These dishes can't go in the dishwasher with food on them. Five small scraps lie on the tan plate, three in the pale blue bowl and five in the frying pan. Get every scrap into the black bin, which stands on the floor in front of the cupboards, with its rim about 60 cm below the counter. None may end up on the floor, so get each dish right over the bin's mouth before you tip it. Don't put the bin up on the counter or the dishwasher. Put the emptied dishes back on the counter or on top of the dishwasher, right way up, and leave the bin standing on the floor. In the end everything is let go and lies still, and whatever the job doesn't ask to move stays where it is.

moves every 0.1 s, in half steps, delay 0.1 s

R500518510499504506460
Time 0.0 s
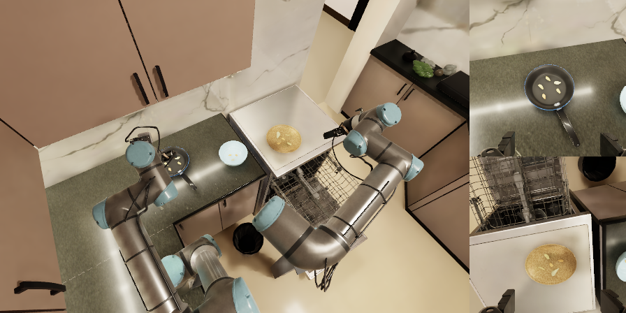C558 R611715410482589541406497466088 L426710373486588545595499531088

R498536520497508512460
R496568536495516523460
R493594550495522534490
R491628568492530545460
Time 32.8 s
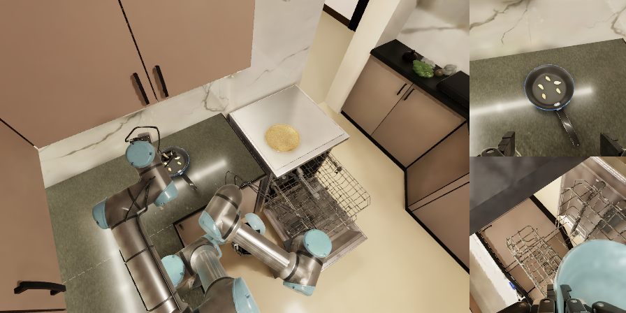C558 R542878345594524522467577555009 L426710373486588545595499531088

hold
hold
hold
hold
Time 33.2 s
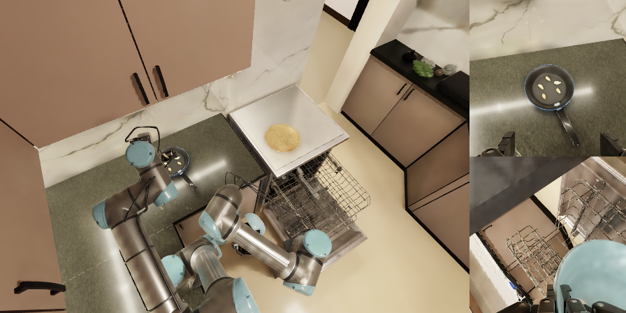C558 R542878345594524522468577555009 L426710373486588545595499531088

R500486500496500507492
R500470498493502513492
R499444496486506526492
R497422493480508535492
R496396491474512545492
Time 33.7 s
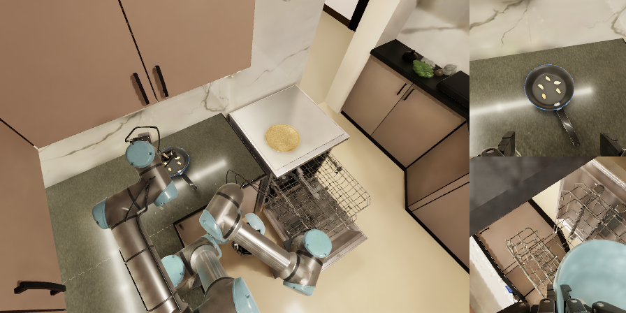C558 R542876344594528521465577553009 L426710373486588545595499531088

R492376488468514554492
R490358488464516562492
R488348487461518567492
R486344489460518571492
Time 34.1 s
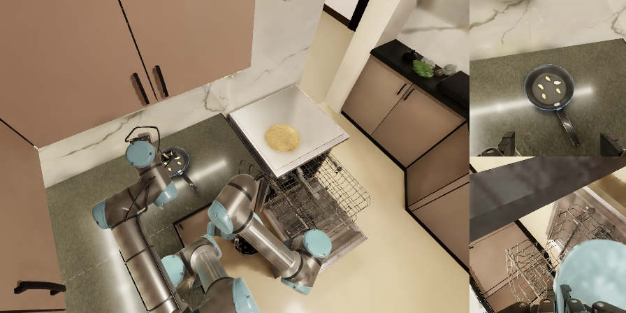C558 R541863343588547512453575546009 L426710373486588545595499531088

R484342488460518573492
R482344490462516574492
R482344490463516576492
R479344491465516578492
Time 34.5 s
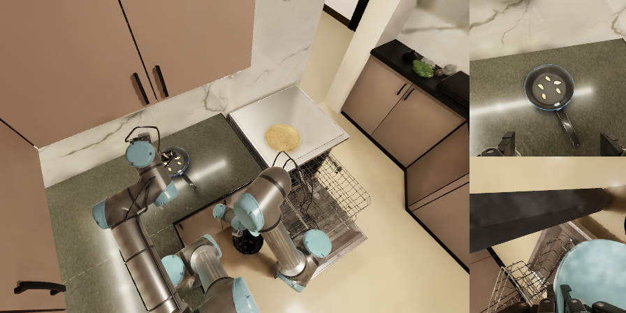C558 R539842342567573493434565538009 L426710373486588545595499531088

R479344493466516581492
R474342496470518583492
R471340502471518586492
R464344515477522589492
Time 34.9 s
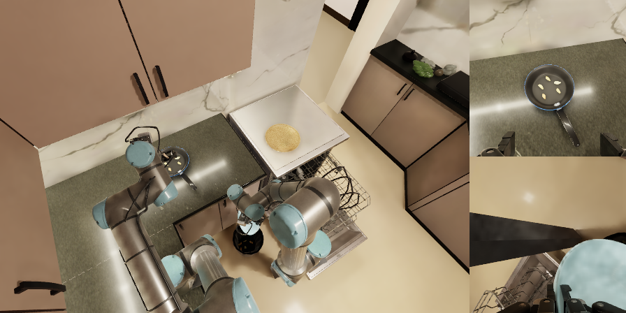C558 R536823341539589476418545535009 L426710373486588545595499531088

R460348526481524590492
R448360550485532589492
R440370571489538588492
R429386601494546585492
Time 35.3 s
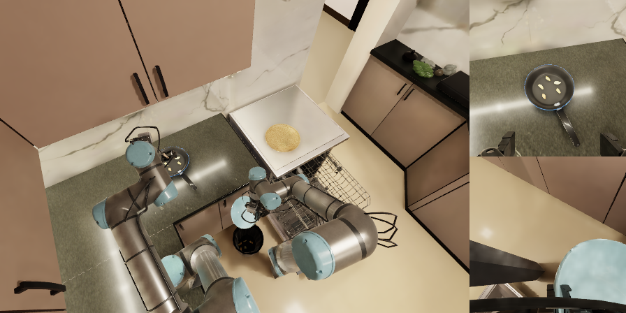C558 R531806343501594465410517541009 L426710373486588545595499531088

R422400626497552581492
R418416654498560573492
R415430676498566567492
R417444695499572553492
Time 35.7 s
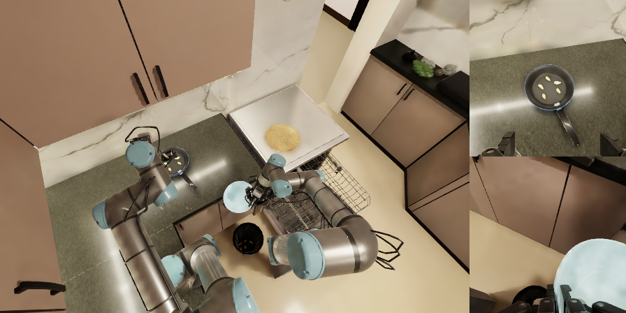C558 R522794357463587466420488559009 L426710373486588545595499531088

R418454709497576542492
R422466718496580530492
R423474723496580520492
R427488722495580513492
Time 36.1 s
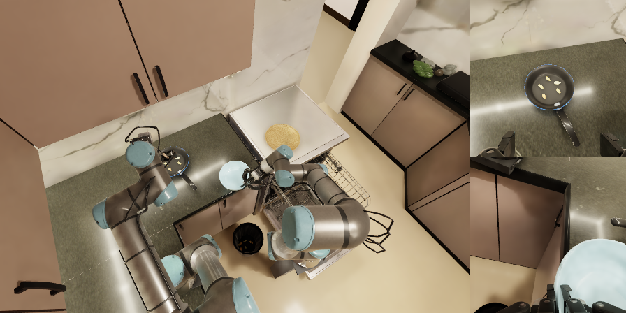C558 R513788378441578479442476578009 L426710373486588545595499531088

R430500720496580509492
R435524699498572508492
R441544678501564506492
R455570631505548505492
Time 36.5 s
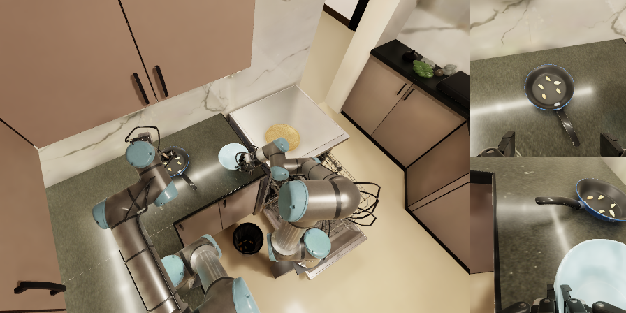C558 R504788408433574502475476594009 L426710373486588545595499531088

R470590592509532504492
R482592553512518503492
R492588529512508501492
R496574511510502500492
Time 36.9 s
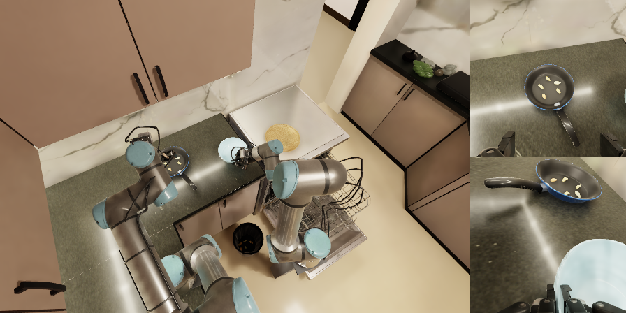C558 R499796420433573514491473596009 L426710373486588545595499531088

R499558504510500500492
R500538500506500499492
R500524500
R500512500
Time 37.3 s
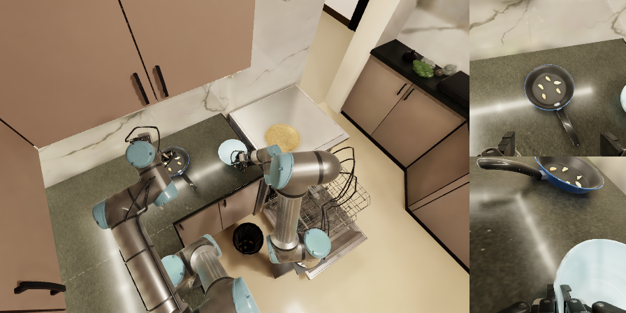C558 R499805422433572518492469595009 L426710373486588545595499531088

R500506500
hold
hold
hold
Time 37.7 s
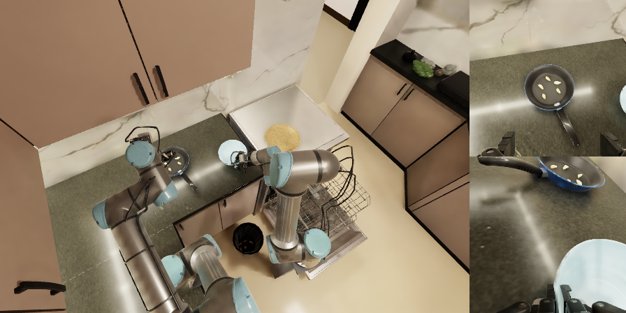C558 R499806422433572518492468594009 L426710373486588545595499531088

hold
R500500498500500500528
R500498498500500500528
R500498500500500500528
R502496500500500500528
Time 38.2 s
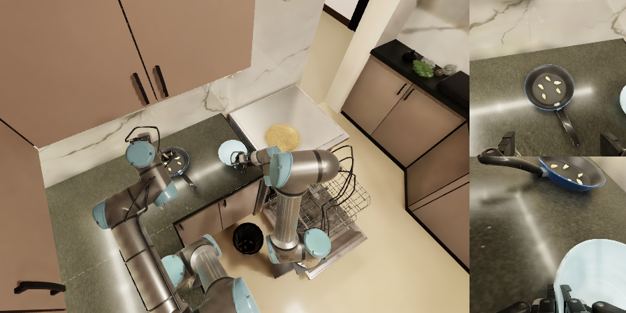C558 R499806422433572518492468594014 L426710373486588545595499531088

R511480498500500500517
R519464496
R533436491
R546412487
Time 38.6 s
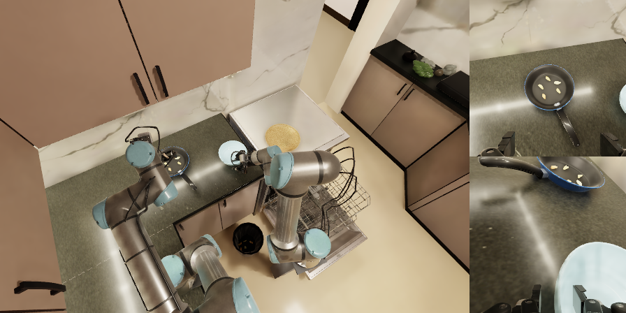C558 R499805422433572518491468594037 L426710373486588545595499531088

R516396475495514503500
R481388463489526504500
R428410456483542504500
R384436450478552506500
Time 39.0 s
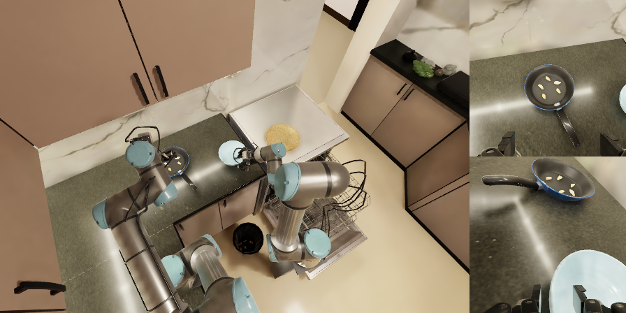C558 R502793419434572520496470595037 L426710373486588545595499531088

R347468449477560509500
R324490445477564511500
R306508444478570516500
R294520441479572520500
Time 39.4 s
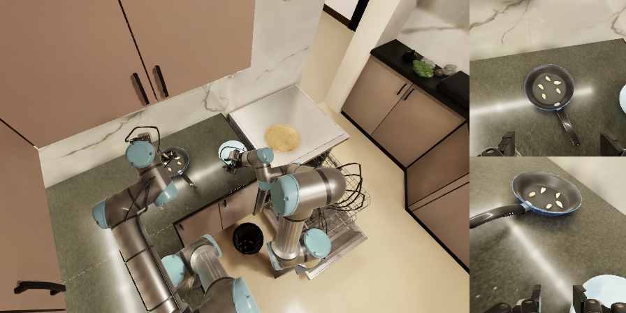C558 R486788413438573528519479596037 L426710373486588545595499531088

R294530441483572523500
R298536442487572524500
R316540444489566524500
R331542447491560523500
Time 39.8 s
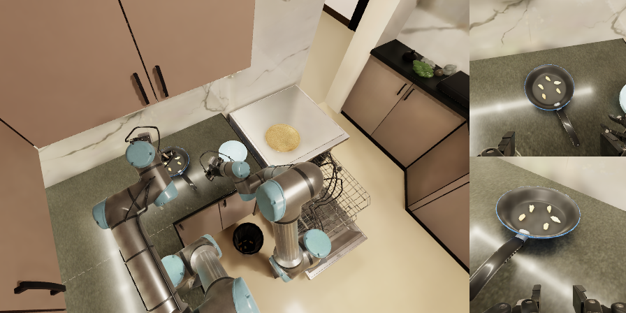C558 R461791406443571541548489587037 L426710373486588545595499531088

R357542453493552521500
R378540459496544518500
R405536467499534516500
R426530474499528512500
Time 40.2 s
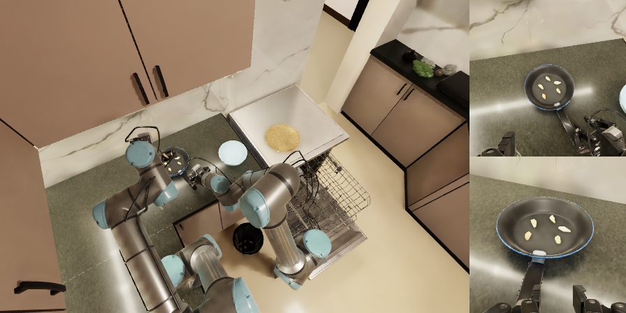C558 R445796401447568550566496575037 L426710373486588545595499531088

R450522483500518508500
R470514489499512504500
R483508494500506502500
R492504498
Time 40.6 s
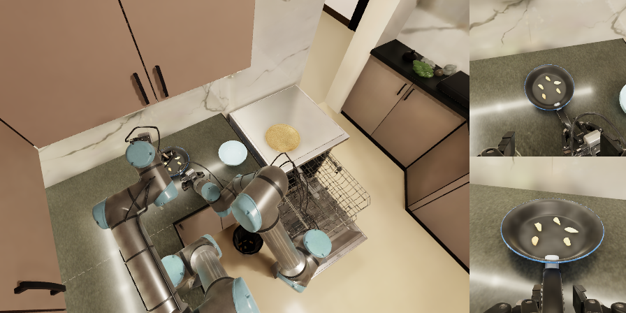C558 R436799398450566556574499567037 L426710373486588545595499531088

R496504499
hold
hold
hold
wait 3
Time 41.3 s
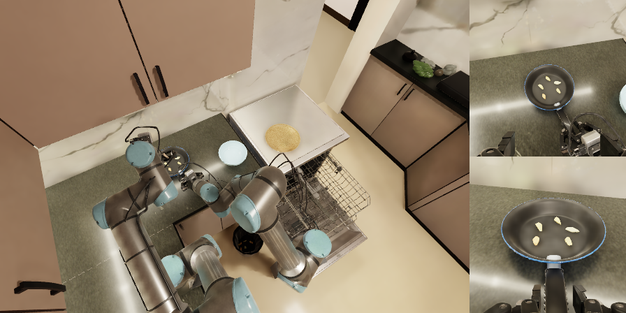C558 R435800398450566556575500567037 L426710373486588545595499531088

R492512510500500500516
R484526519500502502516
R475546529500502502516
R470560536500502502516
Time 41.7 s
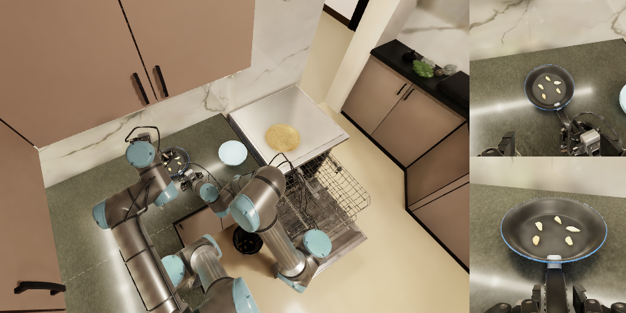C558 R435801399450566556575500567043 L426710373486588545595499531088

R470562536
R472560533
R478550526
R483540521
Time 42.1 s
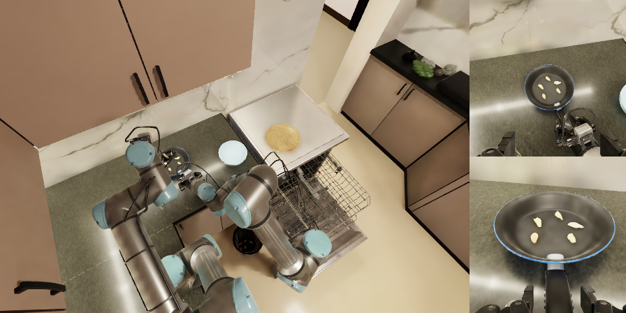C558 R431808403450566556575500566053 L426710373486588545595499531088

R489526514
R494516511
R496508507
R499504504
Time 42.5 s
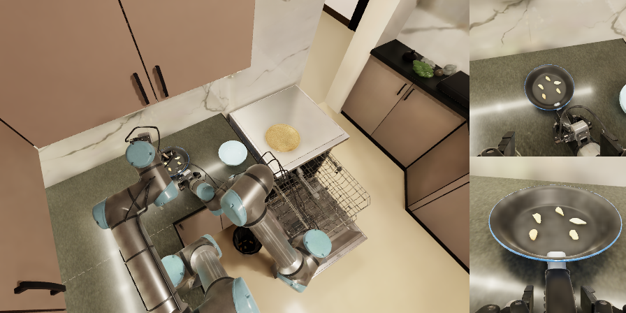C558 R429812404450566556575500566053 L426710373486588545595499531088

hold
hold
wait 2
R500500500500500500460
R500500500500500498460
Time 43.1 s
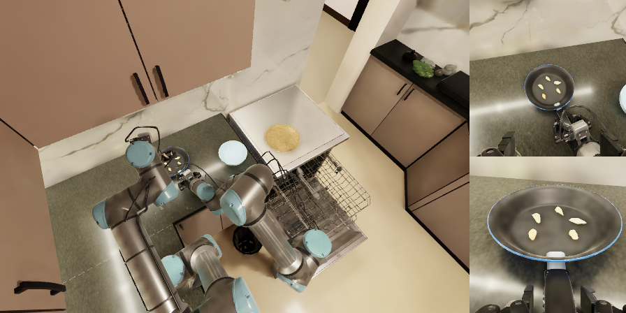C558 R429813405450566557575500566053 L426710373486588545595499531088

R500500500500500498460
hold
R500500500500500500461
R500498500500500500472
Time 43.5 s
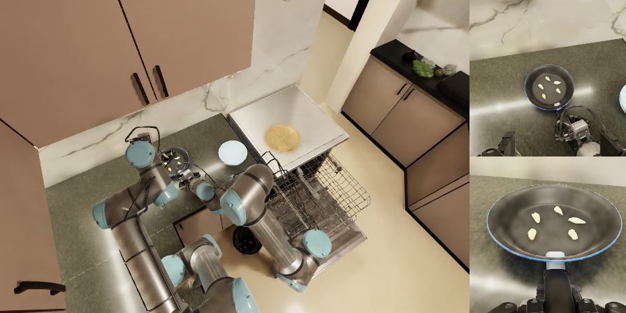C558 R429813405450566557575500566029 L426710373486588545595499531088

R498478500502500500472
R498458500503500503472
R507426495503494503490
R516398491503486503490
